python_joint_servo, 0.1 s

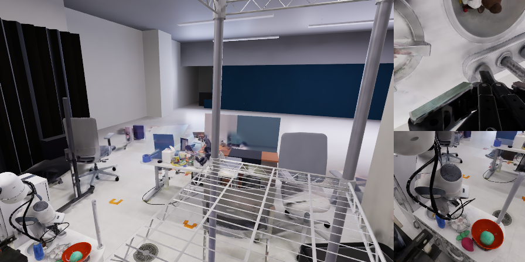R joints -18 87 26 -83 28 182 -36, 647 75 85, 30 34 -89, 12 91 39, 0. Camera -11 -1322 1120, 87 42 -25, 44 -90 0
arm.servo_j([-0.312, 1.521, 0.451, -1.440, 0.481, 3.178, -0.633])
arm.gripper.move(0.000)

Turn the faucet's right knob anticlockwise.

arm.servo_j([-0.297, 1.629, 0.469, -1.291, 0.450, 3.160, -0.652])
